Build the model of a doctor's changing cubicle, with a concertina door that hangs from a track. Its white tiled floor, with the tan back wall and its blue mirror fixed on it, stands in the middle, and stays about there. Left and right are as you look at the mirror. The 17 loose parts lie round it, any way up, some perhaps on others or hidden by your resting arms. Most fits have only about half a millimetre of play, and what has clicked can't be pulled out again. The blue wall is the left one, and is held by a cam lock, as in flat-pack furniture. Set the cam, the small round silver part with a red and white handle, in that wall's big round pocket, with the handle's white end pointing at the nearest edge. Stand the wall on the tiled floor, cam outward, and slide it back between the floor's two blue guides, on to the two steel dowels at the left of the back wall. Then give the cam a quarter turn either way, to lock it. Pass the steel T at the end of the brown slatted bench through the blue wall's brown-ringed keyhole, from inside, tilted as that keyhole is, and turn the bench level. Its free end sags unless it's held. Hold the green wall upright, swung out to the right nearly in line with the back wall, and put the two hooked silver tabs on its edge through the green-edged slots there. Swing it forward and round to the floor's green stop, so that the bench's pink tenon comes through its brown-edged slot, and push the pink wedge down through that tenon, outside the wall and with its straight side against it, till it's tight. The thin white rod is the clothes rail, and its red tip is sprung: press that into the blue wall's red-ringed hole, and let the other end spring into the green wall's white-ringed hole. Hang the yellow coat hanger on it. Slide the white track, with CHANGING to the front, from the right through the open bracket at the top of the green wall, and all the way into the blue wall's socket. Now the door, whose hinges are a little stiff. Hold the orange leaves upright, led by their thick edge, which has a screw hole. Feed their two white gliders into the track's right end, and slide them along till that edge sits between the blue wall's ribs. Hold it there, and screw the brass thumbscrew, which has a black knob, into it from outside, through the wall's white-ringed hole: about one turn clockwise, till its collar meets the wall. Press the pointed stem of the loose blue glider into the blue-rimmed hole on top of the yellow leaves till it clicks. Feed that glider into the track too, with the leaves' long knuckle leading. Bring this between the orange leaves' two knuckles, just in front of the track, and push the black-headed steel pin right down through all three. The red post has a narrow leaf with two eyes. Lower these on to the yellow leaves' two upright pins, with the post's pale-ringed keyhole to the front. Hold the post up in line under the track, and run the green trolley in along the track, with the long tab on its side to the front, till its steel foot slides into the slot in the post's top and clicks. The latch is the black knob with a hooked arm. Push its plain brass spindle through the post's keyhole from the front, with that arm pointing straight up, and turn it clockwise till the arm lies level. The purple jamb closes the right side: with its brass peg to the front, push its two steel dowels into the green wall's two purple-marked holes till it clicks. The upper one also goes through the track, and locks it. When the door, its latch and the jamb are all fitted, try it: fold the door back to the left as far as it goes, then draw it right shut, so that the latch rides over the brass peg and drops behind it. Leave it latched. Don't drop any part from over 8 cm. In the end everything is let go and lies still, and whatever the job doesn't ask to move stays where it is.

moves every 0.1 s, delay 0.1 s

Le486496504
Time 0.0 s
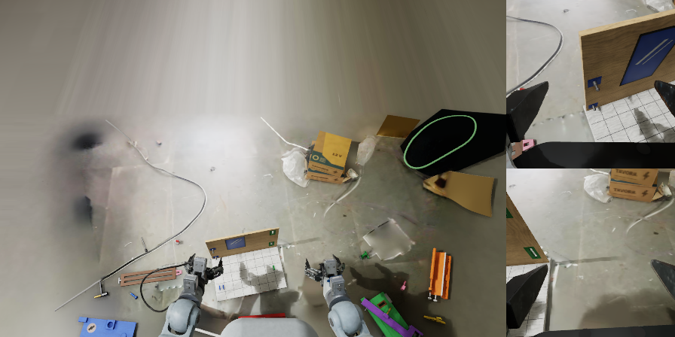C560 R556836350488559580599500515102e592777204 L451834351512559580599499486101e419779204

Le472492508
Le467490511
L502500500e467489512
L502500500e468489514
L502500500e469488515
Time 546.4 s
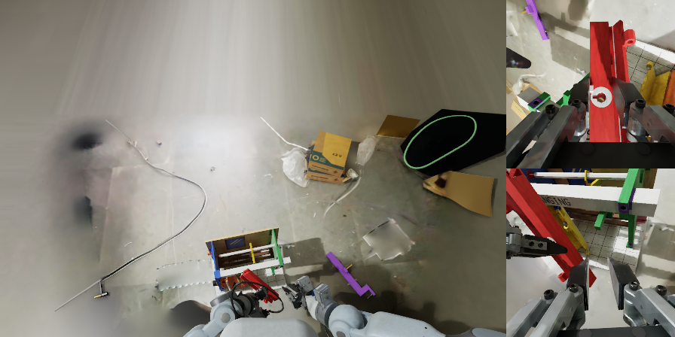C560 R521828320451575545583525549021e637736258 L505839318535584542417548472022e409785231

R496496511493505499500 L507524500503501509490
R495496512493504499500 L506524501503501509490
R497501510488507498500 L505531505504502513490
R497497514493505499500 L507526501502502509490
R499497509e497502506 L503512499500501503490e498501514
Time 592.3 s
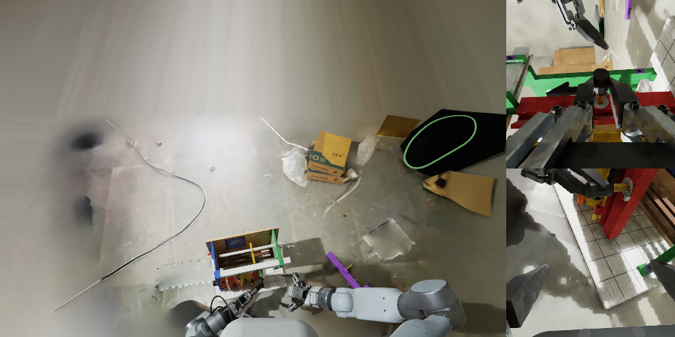C560 R516871325427562528516476596101e619747290 L503861328578502563495600502015e420789229

hold
hold
hold
hold
hold
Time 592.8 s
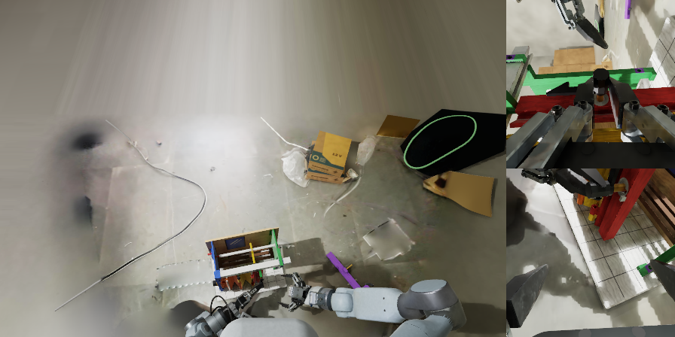C560 R516871325427562528516476596101e619747290 L503861328578502563495600502015e420789229

L499499503
L498499505499500500490
L497500506
L498499506
L498500506
L497500506
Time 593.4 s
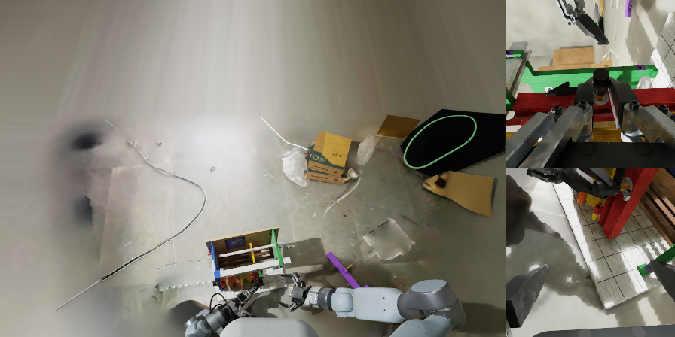C560 R516871325427562528516476596101e619747290 L502861331578503563495600502015e420789231

L497500507
L498500507
L498500505
L498500504
L498500503
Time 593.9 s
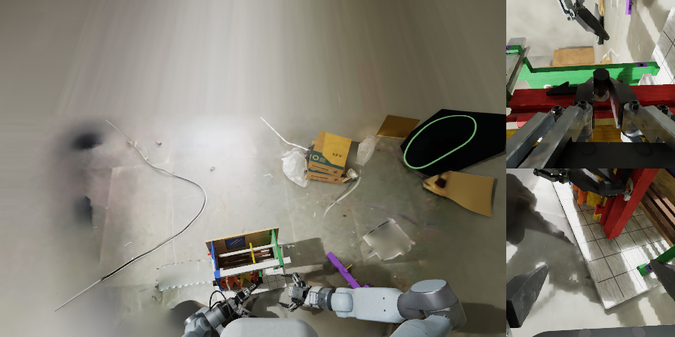C560 R516871325427562528516476596101e619747290 L502861333578503563495600502015e420790232

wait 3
L499500502
L499500503502499500490
L499501504503499500490
L499501504503499501490
L499501503
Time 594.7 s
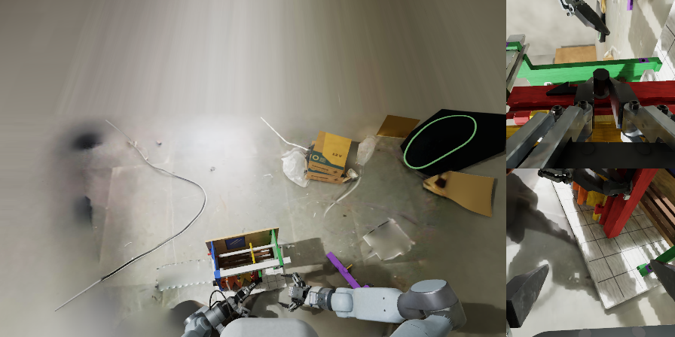C560 R516871325427562528516476596101e619747290 L501861334577501563495600504015e420790233

L499500502
L499500502
L499500502
L499500502
L499500502
L499500502
L499500502
L499500502
L499500502
L499500502
L499500502
hold
L499500501499500506490
L498500501498499513490
L498499501498499516490
